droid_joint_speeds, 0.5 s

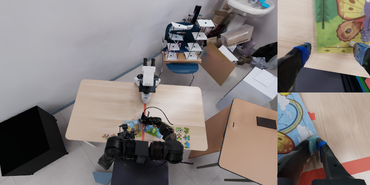R joints 37 3 -75 17 10 32 26, 296 44 16, 19 77 -61, 97 -23 2, 0. L joints 18 -20 26 100 -23 38 56, 152 135 21, 20 3 -98, 20 -98 1, 65. Camera -101 25 1319, 46 3 -89, 7 -100 1

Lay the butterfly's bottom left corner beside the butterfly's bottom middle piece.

[0.00, 0.00, 0.00, 0.00, 0.00, 0.00, 0.00, 1.00, 0.05, 0.19, -0.18, -0.07, 0.19, -0.19, 0.03, 0.28]
